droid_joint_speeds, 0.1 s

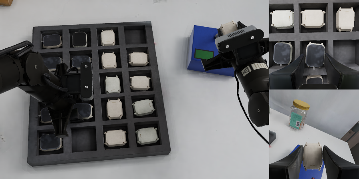R joints -5 87 -26 9 -37 -28, 387 -242 170, 94 10 -31, 21 -91 35, 37. L joints -20 99 -49 -26 39 78, 244 99 52, 2 -32 -95, -100 -7 1, 38. Camera -10 0 724, 41 -5 -91, -1 -100 5

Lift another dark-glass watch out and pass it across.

[0.10, -0.30, 0.06, 0.23, 0.25, -0.19, 0.74, 0.10, -0.18, -0.30, -0.13, 0.39, -0.61, 0.73]
